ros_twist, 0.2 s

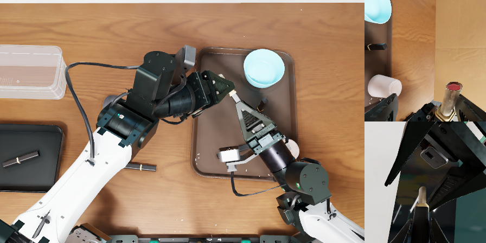R 281 -80 286, 76 58 30, -44 13 89, 14. L 315 -42 288, 35 -85 -40, -2 -43 90, 49. Camera 26 42 908, 34 0 -94, 0 -100 0

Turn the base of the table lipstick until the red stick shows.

right_twist: {linear: {x: 0.000, y: 0.000, z: 0.000}, angular: {x: 0.02, y: 0.01, z: 0.01}}
right_gripper: {position: 0.000}
left_twist: {linear: {x: 0.000, y: 0.003, z: -0.002}, angular: {x: -0.01, y: 0.01, z: 0.01}}
left_gripper: {position: 0.048}
